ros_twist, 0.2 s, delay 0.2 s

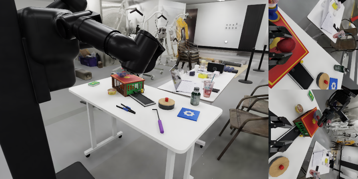R 410 -146 260, 71 49 -51, 57 -82 1, 38. L 617 105 212, 50 -39 -77, -76 -62 -18, 44. Camera -326 -869 542, 66 66 -36, 70 -71 0

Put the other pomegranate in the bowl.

right_twist: {linear: {x: 0.000, y: 0.000, z: 0.000}, angular: {x: 0.00, y: 0.00, z: 0.00}}
right_gripper: {position: 0.039}
left_twist: {linear: {x: 0.014, y: 0.058, z: 0.020}, angular: {x: -0.20, y: 0.02, z: 0.68}}
left_gripper: {position: 0.000}
